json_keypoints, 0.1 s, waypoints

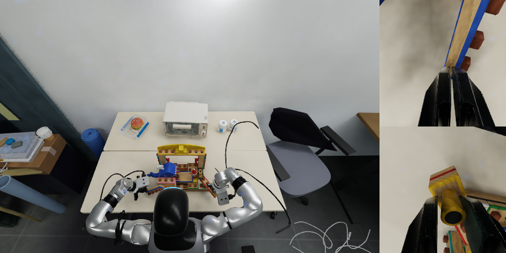R 199 -194 111, 1 0 -100, -22 98 0, 21. L 231 185 53, 12 -48 -87, -97 -25 0, 2. Camera -111 -44 1030, 63 -2 -78, -2 -100 1
{"right": {"points": [198.7, -194.2, 231.3, 203.8, -213.9, 111.3, 194.9, -174.0, 111.3]}, "left": {"points": [216.2, 243.3, 157.2, 220.3, 182.5, 53.2, 242.0, 188.0, 53.3]}}

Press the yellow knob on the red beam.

{"right": {"points": [194.7, -188.3, 231.3, 197.9, -208.1, 111.2, 191.5, -167.9, 111.3]}, "left": {"points": [216.6, 243.8, 156.4, 220.6, 182.6, 52.6, 242.3, 188.0, 52.7]}}
